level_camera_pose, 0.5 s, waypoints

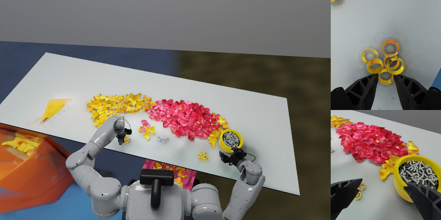R 410 1147 446, -26 60 76, 95 1 31, 79. L -284 1286 579, 0 100 0, 7 0 -100, 24. Camera 1301, 2 84 55, 100 -2 0
R602787361474560576595501531079 L429821395500600500507500400024

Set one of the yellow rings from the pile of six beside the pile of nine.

L436813393500600500504500400016
